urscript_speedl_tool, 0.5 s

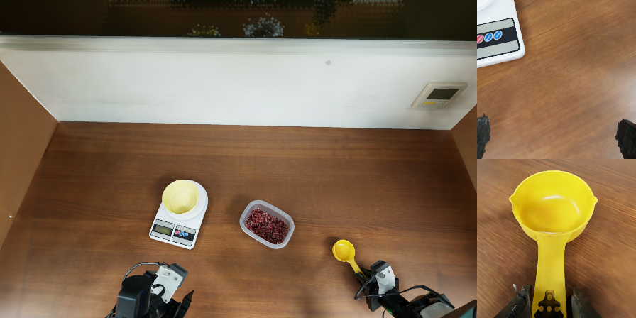R 362 918 127, -42 55 72, 87 4 49, 20. L -165 806 85, 32 77 55, 87 -1 -50, 90. Camera 941, 0 87 50, 100 0 0

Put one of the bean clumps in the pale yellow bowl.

speedl(in_tool([-0.001, 0.002, 0.001, -0.01, 0.00, 0.00]), a=5) # right
rq_move(67) # right
speedl(in_tool([0.001, 0.000, 0.000, 0.00, 0.00, 0.00]), a=5) # left
rq_move(13) # left
